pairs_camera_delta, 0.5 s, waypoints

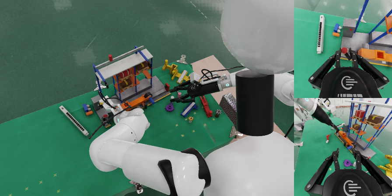R 125 -11 1282, -90 23 37, 1 -84 54, 52. L -210 96 1324, -43 3 90, 76 -54 37, 33. Camera 1196, 0 -57 -82

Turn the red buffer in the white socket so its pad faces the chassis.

R: position x=-1 y=+0 z=+0 rotation rx=-0.1 ry=+0.0 rz=+0.0 grip=+1 | L: position x=-4 y=+3 z=-1 rotation rx=+0.1 ry=+11.4 rz=+16.5 grip=+1
